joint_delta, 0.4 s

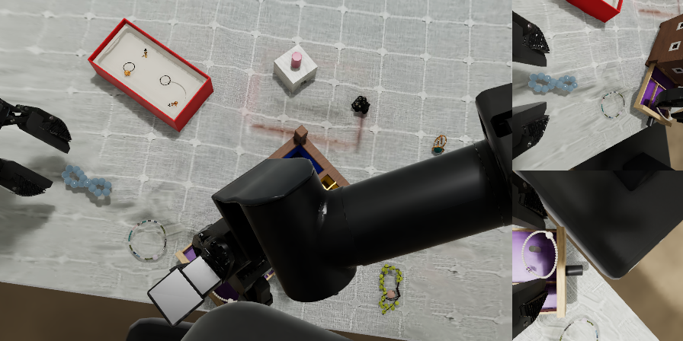R joints -81 -5 119 -108 -29 44 36, 200 91 32, -22 15 -96, 67 75 -4, 63. L joints 83 125 17 -63 46 -49 -42, 336 368 67, -14 -56 -82, -97 24 0, 47. Camera 154 39 867, 26 4 -97, 14 -99 0

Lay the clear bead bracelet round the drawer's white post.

R515469482501553491545494 L500500500500500500500501
